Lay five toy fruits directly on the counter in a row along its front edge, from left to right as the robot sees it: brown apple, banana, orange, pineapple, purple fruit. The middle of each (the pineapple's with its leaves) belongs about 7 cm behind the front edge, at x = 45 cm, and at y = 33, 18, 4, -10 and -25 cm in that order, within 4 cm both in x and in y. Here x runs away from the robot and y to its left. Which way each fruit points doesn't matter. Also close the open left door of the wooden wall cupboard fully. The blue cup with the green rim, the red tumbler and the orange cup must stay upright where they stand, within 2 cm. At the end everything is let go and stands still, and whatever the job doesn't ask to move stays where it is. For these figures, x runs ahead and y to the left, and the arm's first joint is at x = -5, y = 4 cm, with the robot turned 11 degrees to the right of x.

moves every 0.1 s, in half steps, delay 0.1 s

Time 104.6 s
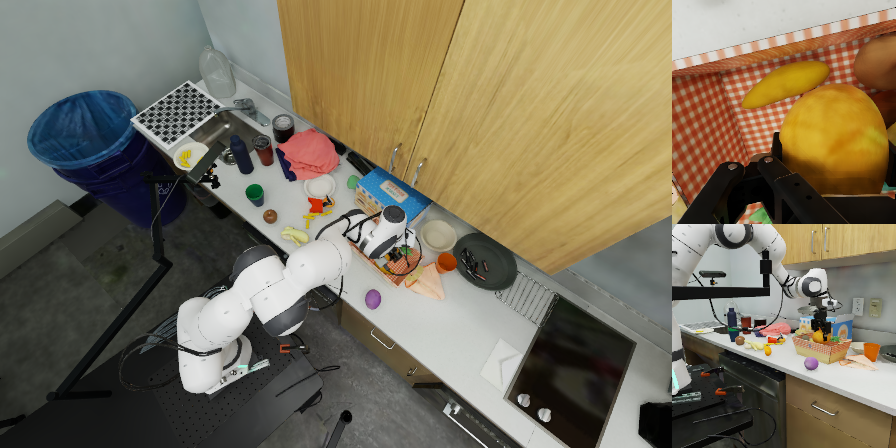C563 R556795370507600502447502585066e464681301

R451414483504508504490
R430430476504508504490
R408458470504508504490
R391478459502508504490
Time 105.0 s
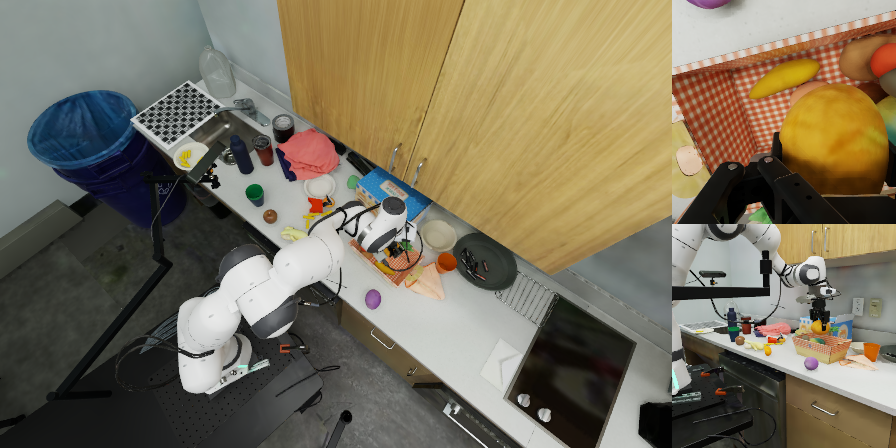C563 R552783369508600502449502586066e458675298

R385490455504508504490
R387492455506510502490
R389492455506510500490
R391492453506510498490
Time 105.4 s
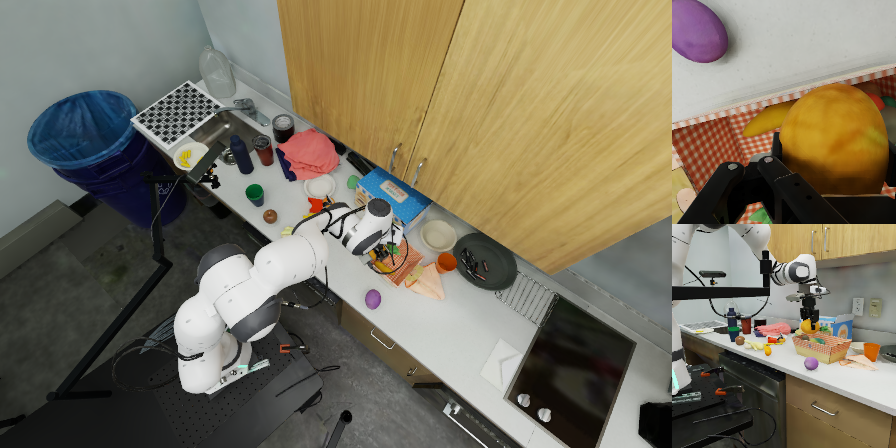C563 R538782365505600501451502587066e449668296

R393490455506510498490
R393490455506508498490
R395494455506510498490
R399498452506510496490
